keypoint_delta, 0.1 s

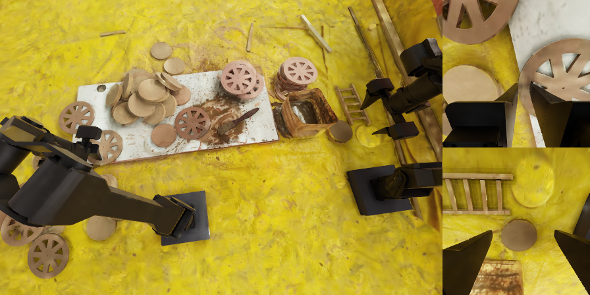R 470 544 264, -9 100 -4, 16 -2 -99, 86. L -405 583 136, 0 100 1, 9 -1 100, 14. Camera 609, -1 95 30, 100 1 0

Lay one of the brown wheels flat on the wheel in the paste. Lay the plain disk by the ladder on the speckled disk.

R512464494474492502527508528 L500500500498500485501500513
